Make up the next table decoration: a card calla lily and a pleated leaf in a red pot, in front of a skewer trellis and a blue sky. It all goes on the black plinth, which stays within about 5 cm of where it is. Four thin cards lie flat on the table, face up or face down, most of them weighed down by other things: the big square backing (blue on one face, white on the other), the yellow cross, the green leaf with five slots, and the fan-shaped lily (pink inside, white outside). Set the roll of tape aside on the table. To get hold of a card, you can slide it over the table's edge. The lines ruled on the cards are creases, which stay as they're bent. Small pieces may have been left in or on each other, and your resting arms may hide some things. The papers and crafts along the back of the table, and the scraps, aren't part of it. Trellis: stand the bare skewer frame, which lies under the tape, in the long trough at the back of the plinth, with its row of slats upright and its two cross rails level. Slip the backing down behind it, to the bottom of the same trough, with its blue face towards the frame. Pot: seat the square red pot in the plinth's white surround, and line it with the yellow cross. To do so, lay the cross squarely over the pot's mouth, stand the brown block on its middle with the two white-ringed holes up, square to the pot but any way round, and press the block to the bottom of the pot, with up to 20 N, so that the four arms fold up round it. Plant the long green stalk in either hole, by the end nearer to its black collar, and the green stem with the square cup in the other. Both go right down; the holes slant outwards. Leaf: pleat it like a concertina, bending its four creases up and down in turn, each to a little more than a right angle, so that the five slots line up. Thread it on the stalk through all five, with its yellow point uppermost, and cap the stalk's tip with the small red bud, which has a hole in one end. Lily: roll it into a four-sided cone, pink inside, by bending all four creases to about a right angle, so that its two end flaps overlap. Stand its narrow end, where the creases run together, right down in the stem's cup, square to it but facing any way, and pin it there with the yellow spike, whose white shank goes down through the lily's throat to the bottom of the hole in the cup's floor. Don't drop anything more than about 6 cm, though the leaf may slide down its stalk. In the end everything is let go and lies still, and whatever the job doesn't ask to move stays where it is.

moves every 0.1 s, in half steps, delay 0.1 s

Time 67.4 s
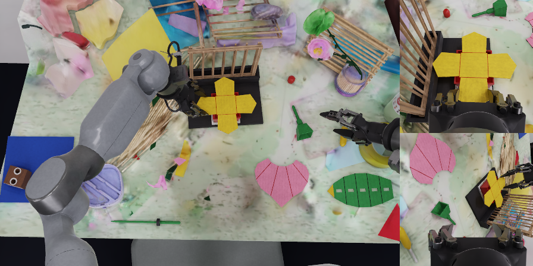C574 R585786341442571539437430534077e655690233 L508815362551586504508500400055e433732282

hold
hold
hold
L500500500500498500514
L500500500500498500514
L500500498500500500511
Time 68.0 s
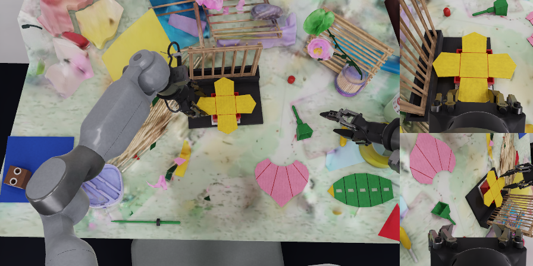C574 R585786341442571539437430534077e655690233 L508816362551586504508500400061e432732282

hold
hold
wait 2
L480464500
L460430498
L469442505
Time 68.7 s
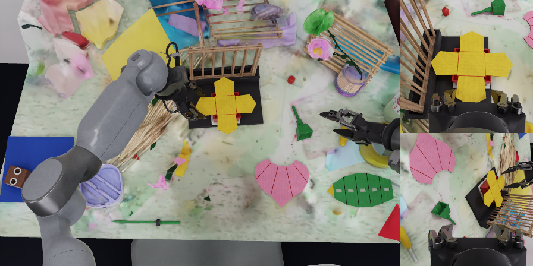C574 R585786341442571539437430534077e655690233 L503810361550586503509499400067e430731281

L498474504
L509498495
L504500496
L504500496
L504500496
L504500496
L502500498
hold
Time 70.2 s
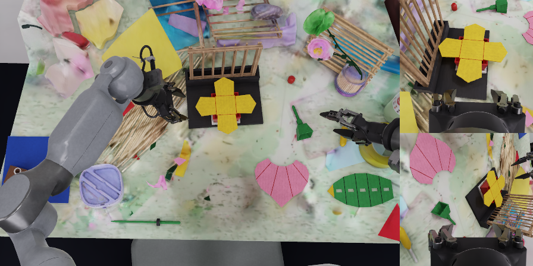C574 R585786341442571539437430534077e655690233 L492808357551586509517499402067e416731273

L448496479504484496500
L426504473502482498500
L454500482502488498500
L457498482502488498500
L446498479502484498500
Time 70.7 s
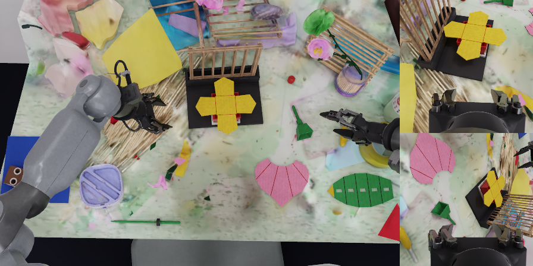C574 R585786341442571539437430534077e655690233 L480809352551585516529500404067e405732261

L426502473502482500500
L454498482502488498500
L455498482502488498500
L444500479504484498500
L424504473504482500500
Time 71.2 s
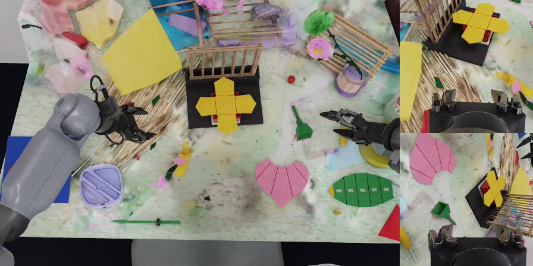C574 R585786341442571539437430534077e655690233 L467810346550583523541501409067e396732249

L454500482502488500500
L455498484502488498500
L444498479502484498500
L422504473502480500500
L453500484502488500500
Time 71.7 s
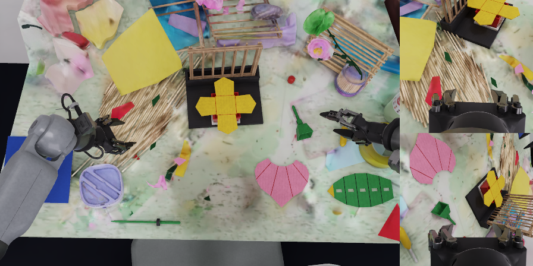C574 R585786341442571539437430534077e655690233 L451811339547582532555501416067e389729235

L454500482502490498500
L442498479504486498500
L420504473502480500500
L454500482502488500500
L451500483502488500500
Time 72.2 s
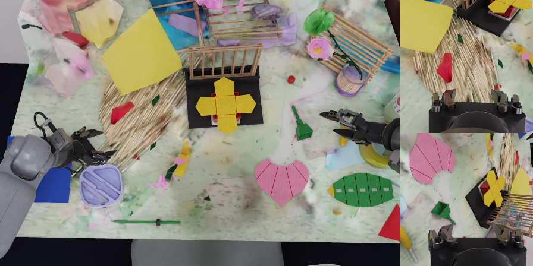C574 R585786341442571539437430534077e655690233 L438812333543582538564502423067e383724224

L442498479502484498500
L422502473502482500500
L451500483502488500500
L452500481502488500500
L442498479504484498500
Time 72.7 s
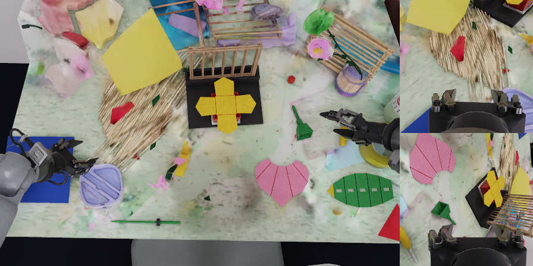C574 R585786341442571539437430534077e655690233 L426812328541580544573501431067e380718215

L422502471502482500500
L450502481502488502500
L447502483502488502500
L442500479502486498500
L422502471502482500500
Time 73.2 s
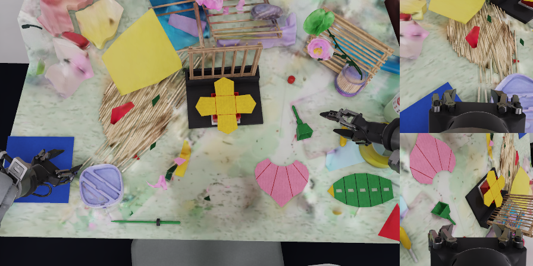C574 R585786341442571539437430534077e655690233 L411813322536579550581501441067e378710209

L446502481502488502500
L448502481500488502500
L438500478502484498500
L418502470502482500500
L444506477500488502500
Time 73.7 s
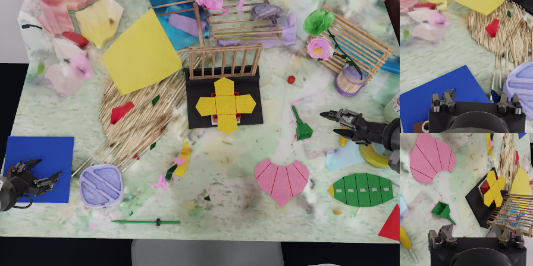C574 R585786341442571539437430534077e655690233 L397813316530577556588500453067e376701205

L448506477500488502500
L440502476502484500500
L425506469500482502500
L448504477500488500500
L455504482500490500500
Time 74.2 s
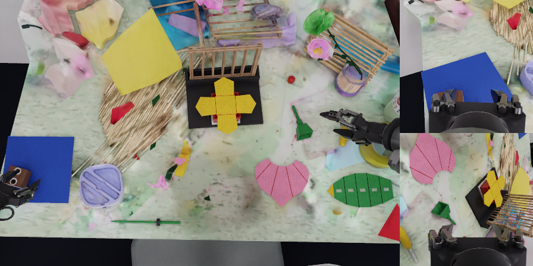C574 R585786341442571539437430534077e655690233 L385815311524577559593500463067e375695203

L457502484500490500500
L459502482500492502500
L467500487500494502500
L473500489500494502500
L475500492502494500500
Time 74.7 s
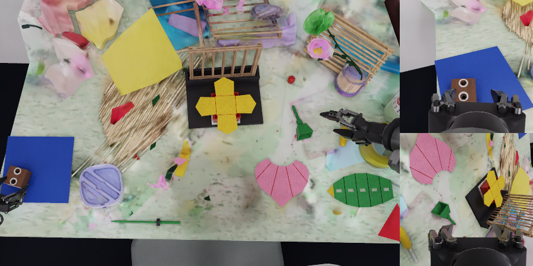C574 R585786341442571539437430534077e655690233 L377815307520577561595499469067e375692203

L479500492
L481500492500496502500
L484498497
L484498497
L484500495500496500500
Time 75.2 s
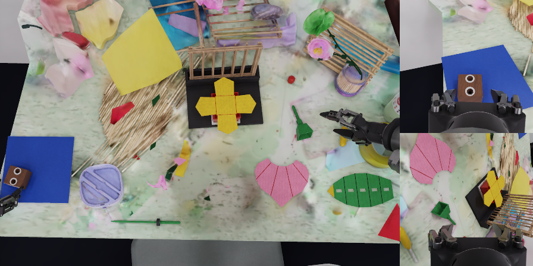C574 R585786341442571539437430534077e655690233 L373815306518576562596499472067e375691203

L488500495
L492498497
L492496501
L494496501
L494498501
L494498501
L496498502
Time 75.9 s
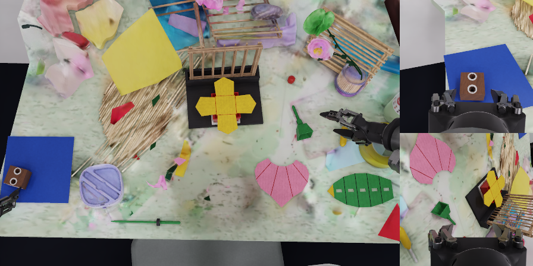C574 R585786341442571539437430534077e655690233 L372816305518576562597499474067e375691203

L496498502
hold
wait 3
L503510508
L506522517
L508520517
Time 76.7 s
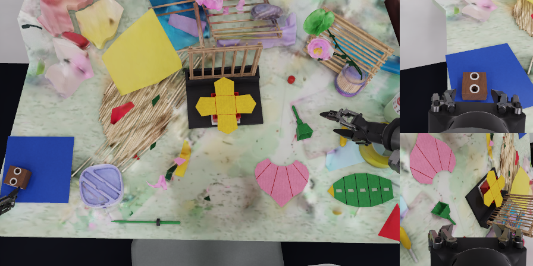C574 R585786341442571539437430534077e655690233 L372817306517576562597500474067e375692203

L505514514
L501512514
L507514513
L505512511
L505508511
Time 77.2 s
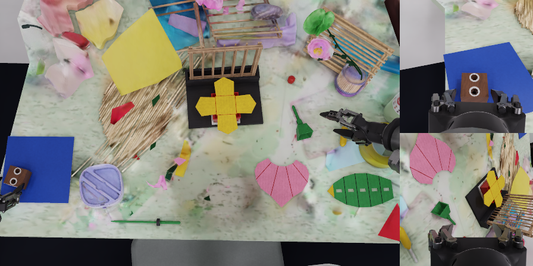C574 R585786341442571539437430534077e655690233 L372821309517576562597500474067e376698204

L505508509
L507508509
L507510509
L505508507
L504504504500500500470
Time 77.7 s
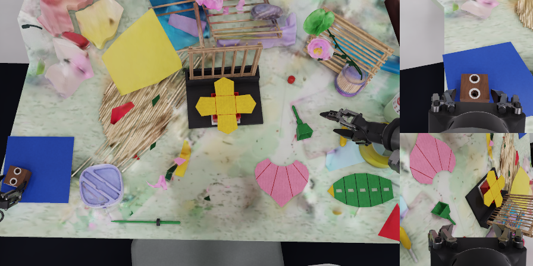C574 R585786341442571539437430534077e655690233 L373823310517576562597500474067e376701204

L504500502498500500470
L504500502500500500479
L506500503500500500487
L504500502500500498487
L504502500500500498487
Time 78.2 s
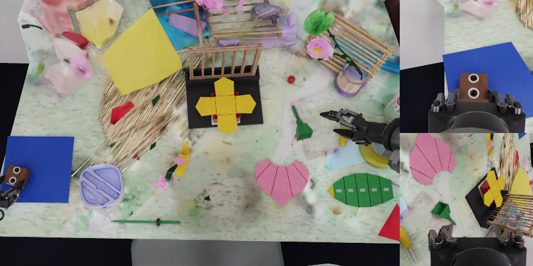C574 R585786341442571539437430534077e655690233 L373823311517577562597500474052e376702204

hold
hold
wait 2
L510460505500502500490
L517420508498504500490
L536432521498512500490
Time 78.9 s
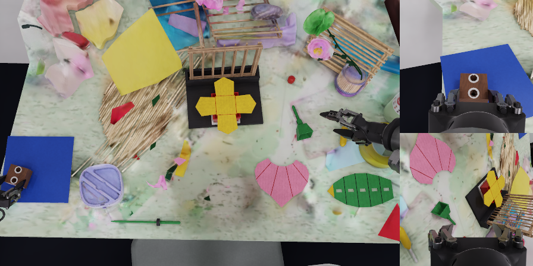C574 R585786341442571539437430534077e655690233 L375816311518577561596499474052e376700204

L559466534496516498490
L575488535494518495490
L546486528498512498490
L544486528498510498490
L554490527496514500490
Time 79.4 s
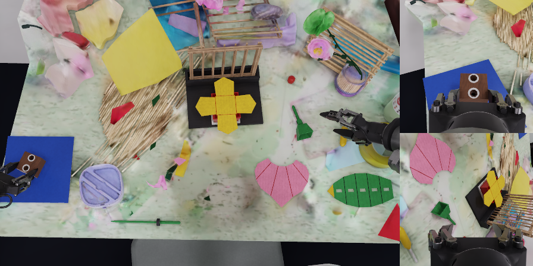C574 R585786341442571539437430534077e655690233 L387812317525580555593496463052e376701206

L573484539496518498490
L546488526498512498490
L545486530498512498490e509540513
L554490529494514499490e510548521
L569486539496516496490
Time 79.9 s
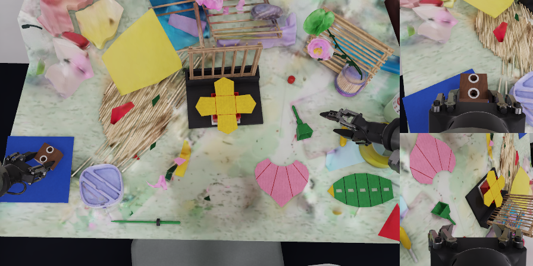C574 R585786341442571539437430534077e655690233 L400810324532581549588494452052e377708209

L544490526498512498490
L542492524496510498490
L552494525494514497490
L569488537496518498490
L542492524496512500490
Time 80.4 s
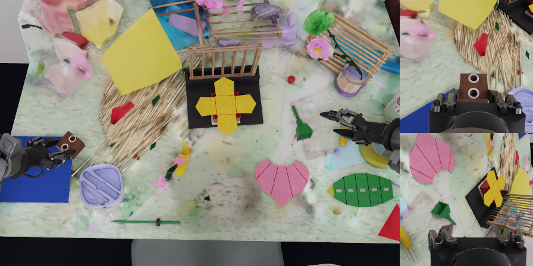C574 R585786341442571539437430534077e655690233 L414807331540582541581490442052e380718217

L542492524496510498490
L550494527494514499490
L567490534494518497490
L544492524496510498490
L540494522498510500490
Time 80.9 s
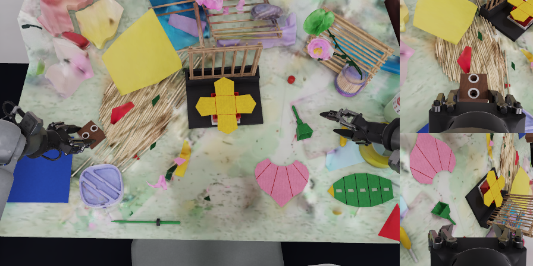C574 R585786341442571539437430534077e655690233 L428805338546582533573486433052e384724229

L552496523496514500490e513500551
L571492531496518498490e520500564
L541496518496512500490
L541498516498510500490
L550498519500512500490
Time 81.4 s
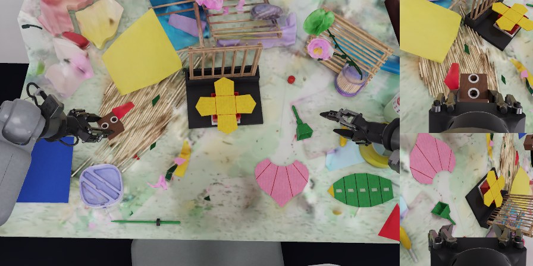C574 R585786341442571539437430534077e655690233 L440804344550583526565484425052e388725240

L574496523500518498490
L545498516500512498490
L543500514500510498490
L553502515502512500490
L575498517504518498490e524500544
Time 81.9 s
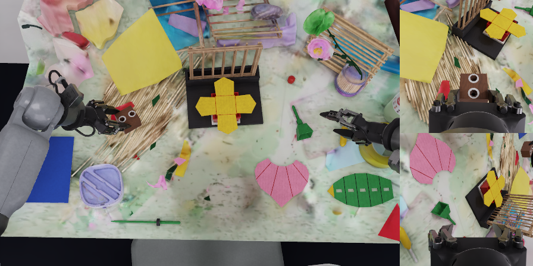C574 R585786341442571539437430534077e655690233 L456803349554582520554484418052e394727250

L547498510502512500490e513492529
L541502510502510500490
L555502513504512500490
L575502515506516499490
L549500511504512498490
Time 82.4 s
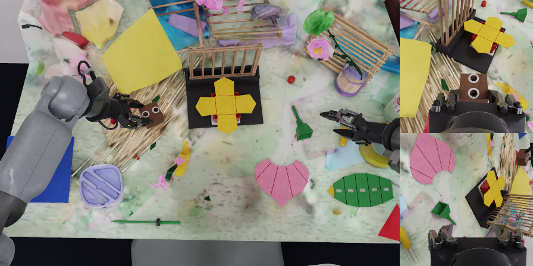C574 R585786341442571539437430534077e655690233 L470803352557580517545486412052e399728258

L543502510504510500490
L553504513504512500490
L575502515506516499490
L547502508504512500490
L543502510504510500490
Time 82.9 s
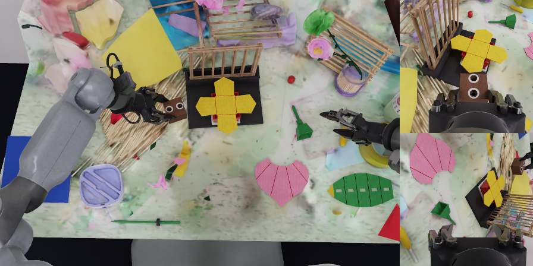C574 R585786341442571539437430534077e655690233 L485803355560579514535490407052e407730265

L555502513504514500490
L573502513504516498490
L545502510504510500490
L541504512504510500490
L555502515504514500490
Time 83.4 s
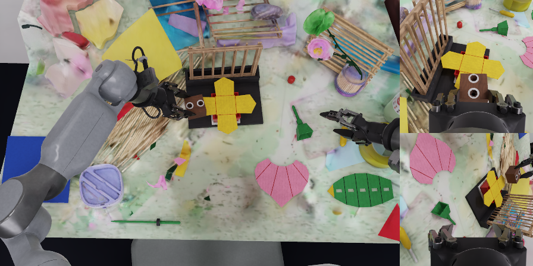C574 R585786341442571539437430534077e655690233 L499803358562578511525493403052e415731272

L569500512504516498490
L543502510504510500490
L529506509502508502490
L531504509502508500490
L535500507504508500490
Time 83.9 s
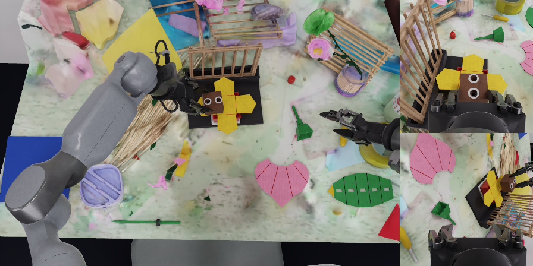C574 R585786341442571539437430534077e655690233 L512803361564577507515497401052e424731279

L524502506502506500490
L518502506502506500490
L514502505
L510502503500504502490
L510502501
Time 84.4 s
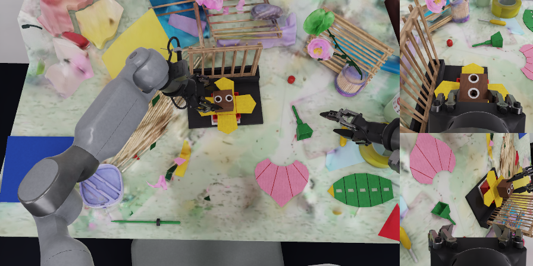C574 R585786341442571539437430534077e655690233 L518803362565576505510498401052e430730282

L508502503502502502490
L508502503502502500490
L510502503502504500490
L506502503
hold
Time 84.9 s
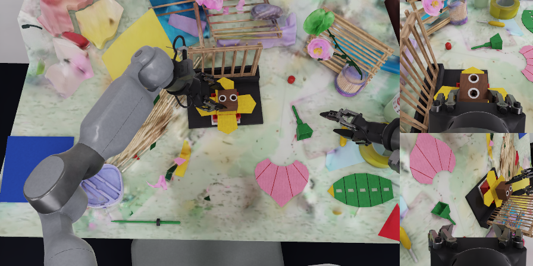C574 R585786341442571539437430534077e655690233 L521803363565576505508499400052e432730283

hold
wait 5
L498514500
L496528500500500498490
L496532500
L496530498
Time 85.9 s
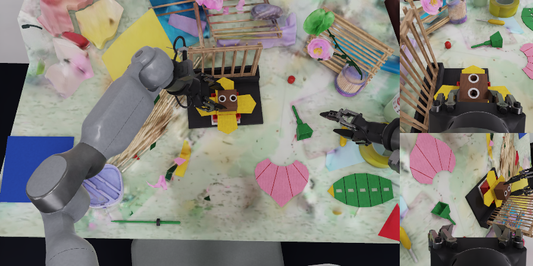C574 R585786341442571539437430534077e655690233 L520806363565576504507500400052e433730283

L500524500
L500524498
L498530498
L496536496
L496540496
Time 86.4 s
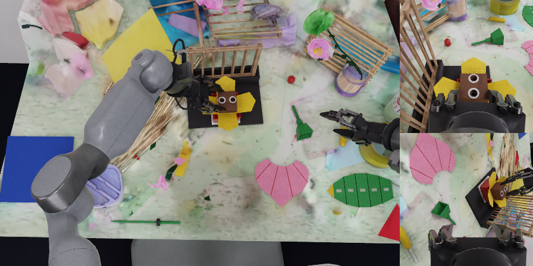C574 R585786341442571539437430534077e655690233 L521810364566575504506500400052e435732283

L495538493
L496528496
L498520496
L498518498
L498518498
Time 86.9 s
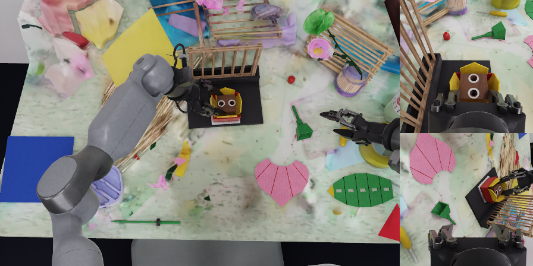C574 R585786341442571539437430534077e655690233 L521815363565576504507500400052e437733283

L498516498
L498516498
L500516498
L500512498
L500508498
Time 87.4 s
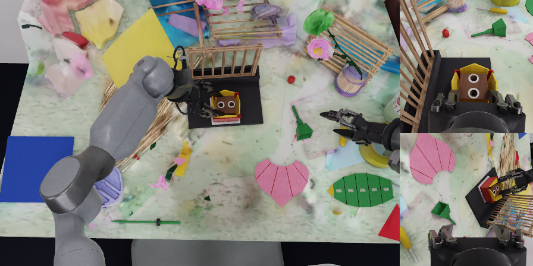C574 R585786341442571539437430534077e655690233 L520818363565576504507500400052e438734283

L500506498
L498506498
L498504498
hold
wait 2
L500502498500500500514
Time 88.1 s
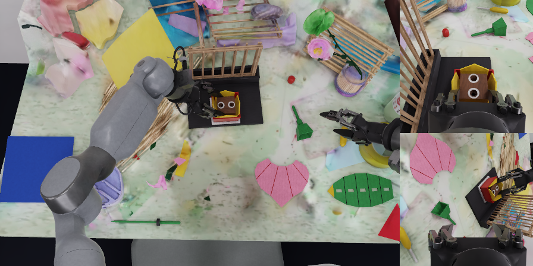C574 R585786341442571539437430534077e655690233 L520818363565576504507500400052e439734283

L500502498500500500507
hold
hold
hold
L486486499
L472472497
